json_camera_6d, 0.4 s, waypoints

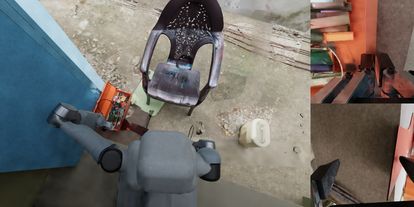R -90 288 1458, -82 -12 56, -47 -41 -78, 85. L -424 227 1369, -2 36 93, -27 90 -35, 4. Camera 1239, 0 -29 -96
{"right": {"position": [-0.090, 0.288, 1.458], "rotation": [-0.324, 0.904, -0.281, -0.468, -0.411, -0.782], "gripper": 0.085}, "left": {"position": [-0.424, 0.227, 1.369], "rotation": [0.962, 0.262, -0.083, -0.274, 0.897, -0.347], "gripper": 0.004}}

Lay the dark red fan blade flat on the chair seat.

{"right": {"position": [-0.104, 0.274, 1.440], "rotation": [-0.321, 0.904, -0.281, -0.232, -0.363, -0.903], "gripper": 0.037}, "left": {"position": [-0.424, 0.227, 1.369], "rotation": [0.961, 0.263, -0.083, -0.276, 0.898, -0.342], "gripper": 0.000}}
